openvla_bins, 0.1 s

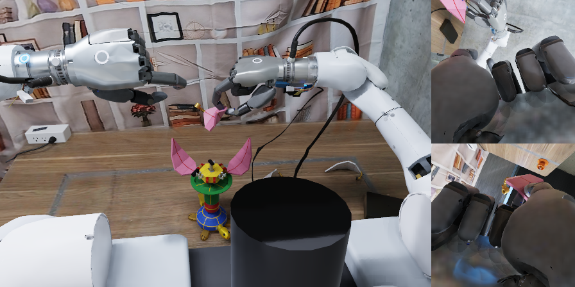R 16 -70 797, -55 71 45, 80 59 5, 2, tips -26 -165 220, -24 -173 221, -7 -148 128, 12 -151 122, 32 -151 116. L -79 -91 608, 57 9 81, 75 -47 -48, 21, tips -40 152 229, -40 181 229, -12 147 136, 10 150 133, 29 151 125. Camera 813, 0 -81 -59

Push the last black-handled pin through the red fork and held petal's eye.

128 128 128 128 128 128 0 128 128 128 128 128 128 128 128 128 128 128 128 128 128 128 123 133 132 115 120 110 63 128 128 128 128 128 128 128 128 128 128 128 128 128 128 128
